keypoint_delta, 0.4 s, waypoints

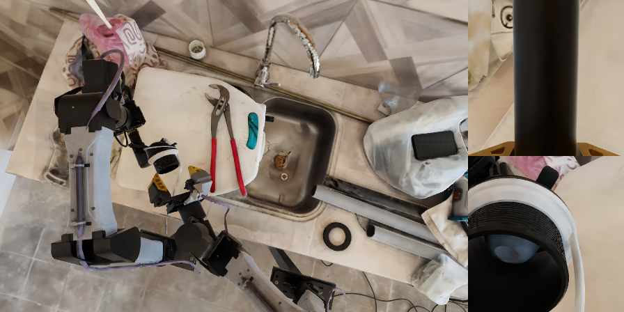R -153 634 34, -45 17 88, 73 64 25, 93. L -288 647 179, -20 96 18, 90 10 43, 27. Camera 858, 0 99 13, 100 0 0

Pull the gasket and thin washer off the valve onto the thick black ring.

R484487521494484493493495504 L500500500476497488524503512
